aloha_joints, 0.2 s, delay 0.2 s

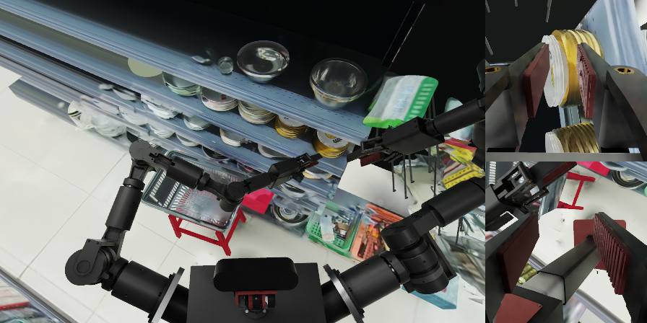R joints -62 2 144 -105 142 120 85, 308 -327 258, 15 45 -88, -5 -89 -46, 47. L joints -14 78 1 -101 -19 51 -6, 401 -248 106, 47 -82 -33, -18 28 -94, 23. Camera -95 13 962, 50 1 -86, -2 -100 -3
[-0.237, 1.365, 0.016, -1.767, -0.331, 0.892, -0.109, 0.27, -1.088, 0.036, 2.507, -1.832, 2.487, 2.095, 1.490, 0.55]

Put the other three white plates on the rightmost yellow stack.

[-0.286, 1.407, 0.048, -1.873, -0.314, 1.016, -0.193, 0.30, -1.092, 0.035, 2.503, -1.838, 2.487, 2.090, 1.492, 0.56]
